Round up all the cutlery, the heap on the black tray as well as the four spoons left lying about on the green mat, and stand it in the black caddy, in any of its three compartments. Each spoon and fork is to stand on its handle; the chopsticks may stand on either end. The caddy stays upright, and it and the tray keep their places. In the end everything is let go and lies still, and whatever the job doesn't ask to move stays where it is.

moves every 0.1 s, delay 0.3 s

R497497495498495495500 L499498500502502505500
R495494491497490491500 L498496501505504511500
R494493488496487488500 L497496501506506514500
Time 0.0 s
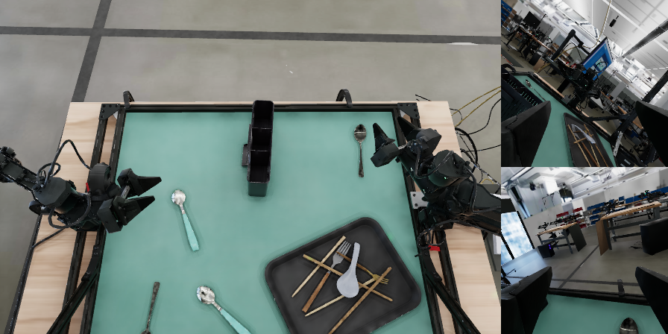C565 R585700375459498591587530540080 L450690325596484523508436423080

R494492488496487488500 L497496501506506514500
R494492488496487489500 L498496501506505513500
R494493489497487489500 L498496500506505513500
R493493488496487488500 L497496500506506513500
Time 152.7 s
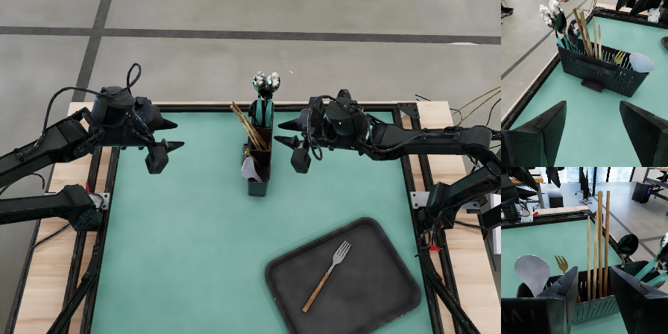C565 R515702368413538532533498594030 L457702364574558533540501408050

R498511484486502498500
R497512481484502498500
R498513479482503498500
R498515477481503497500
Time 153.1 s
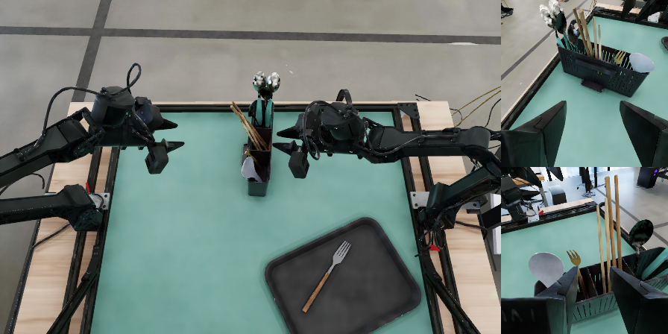C565 R514705364414543527535511593030 L457702364574558533540501408050

R499516475479504496500
R500516473478505495500
R502517470478506495500
R503517470478507494500
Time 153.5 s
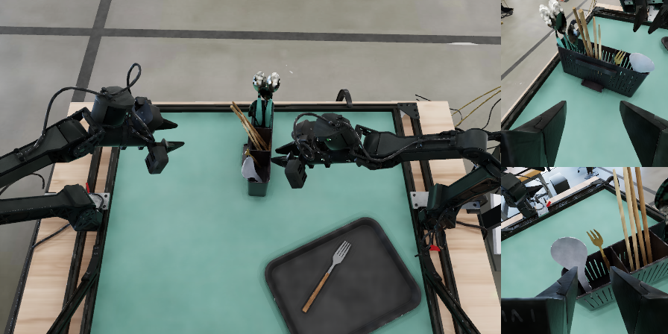C565 R514711355417552519540532586030 L457702364574558533540501408050

R504518469478508492500
R506518469477509491500
R508517468478510491500
R509516468478511490500
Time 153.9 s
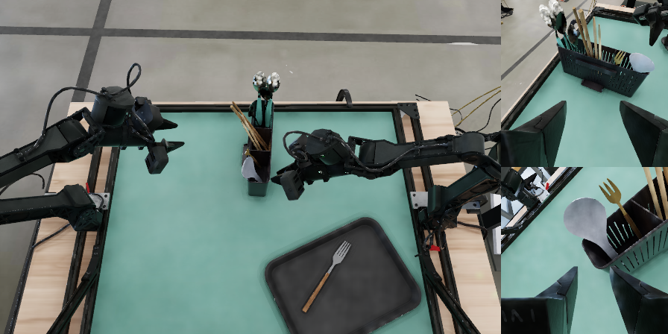C565 R514718344423563509550552569030 L457702364574558533540501408050

R511516468479512489500
R513516469480512489500
R514516470481513488500
R515515470482514487500
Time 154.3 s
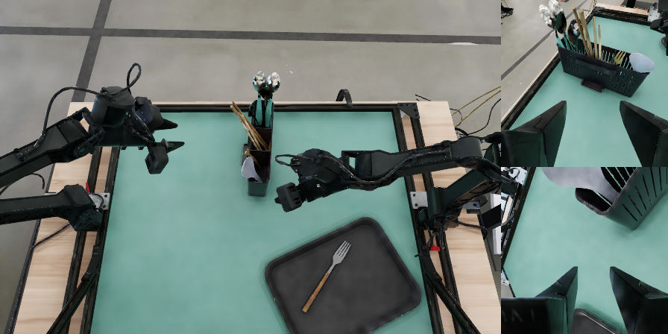C565 R518725332433574499567561542030 L457702364574558533540501408050

R517513471484515486500
R518512473485515486500
R519512475486516486500
R520511476488516486500
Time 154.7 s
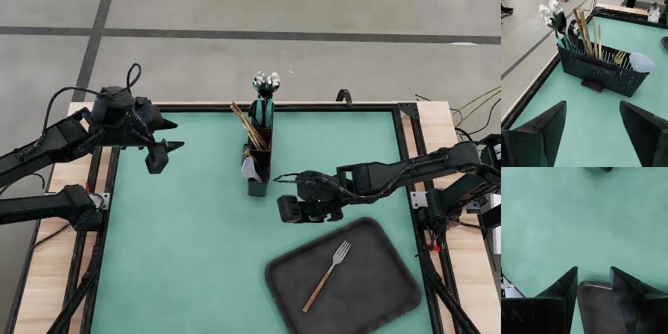C565 R524731320446584490583555513030 L457702364574558533540501408050

R521510477490515486500
R520509479491515487500
R520508482493515487500
R520507483494515488500
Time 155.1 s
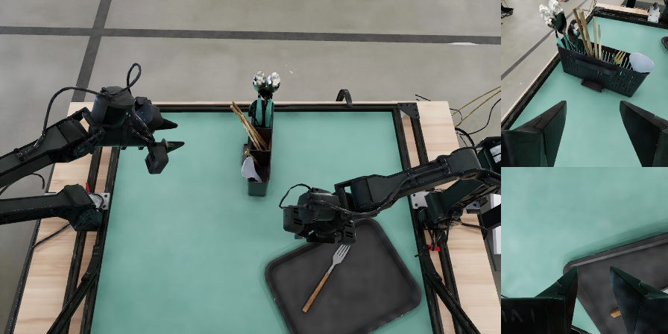C565 R533736310461591485592537485030 L457702364574558533540501408050

R519506484495514488500
R518506487496513489500
R517504488498512490500
R516504490498511491500
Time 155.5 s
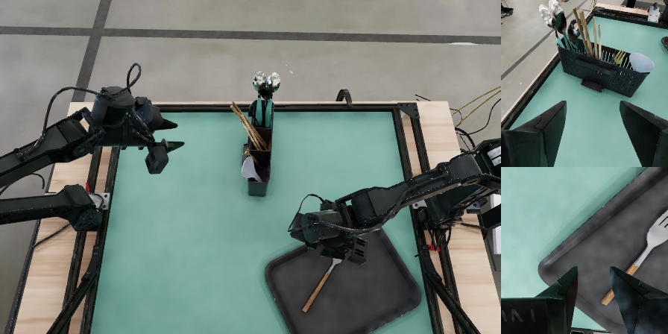C565 R541739303474595484591519463030 L457702364574558533540501408050

R514503491499510492500
R513503493499509493500
R510502494500507495500
R508502496500506496500
